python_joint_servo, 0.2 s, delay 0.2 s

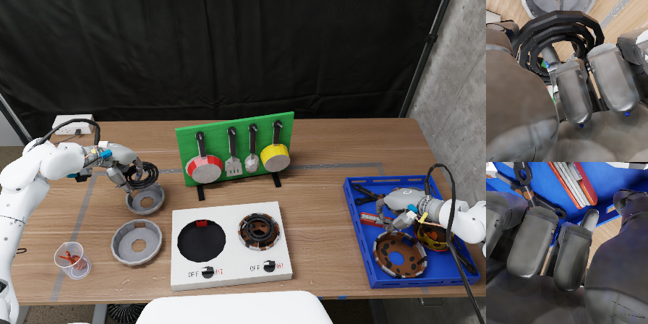R joints -78 -67 19 -91 -26 32 28, 465 -430 100, 0 2 -100, -100 -3 0, 21, tips -61 -148 231, -57 -176 231, -30 -144 134, -9 -147 130, 10 -154 122. L joints 27 56 17 -89 25 -28 -53, 571 292 175, -12 -1 -99, 97 -20 -12, 27, tips -61 150 223, -60 188 225, -30 153 127, -9 155 123, 10 161 115. Camera -88 3 1013, 66 -3 -75, -4 -100 0
right.servo_j([-1.363, -1.170, 0.334, -1.594, -0.461, 0.555, 0.484])
right.gripper.move(0.021)
right.move_thumb(-0.061, -0.148, 0.231)
right.move_index(-0.057, -0.176, 0.231)
right.move_middle(-0.030, -0.144, 0.134)
right.move_ring(-0.009, -0.147, 0.130)
right.move_little(0.010, -0.154, 0.122)
left.servo_j([0.479, 0.972, 0.296, -1.552, 0.437, -0.492, -0.924])
left.gripper.move(0.027)
left.move_thumb(-0.061, 0.150, 0.223)
left.move_index(-0.060, 0.188, 0.225)
left.move_middle(-0.030, 0.153, 0.127)
left.move_ring(-0.009, 0.155, 0.123)
left.move_little(0.010, 0.161, 0.115)

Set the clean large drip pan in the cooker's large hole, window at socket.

right.servo_j([-1.320, -1.174, 0.237, -1.838, -0.412, 0.450, 0.553])
right.gripper.move(0.024)
left.gripper.move(0.000)
left.move_ring(-0.009, 0.155, 0.124)
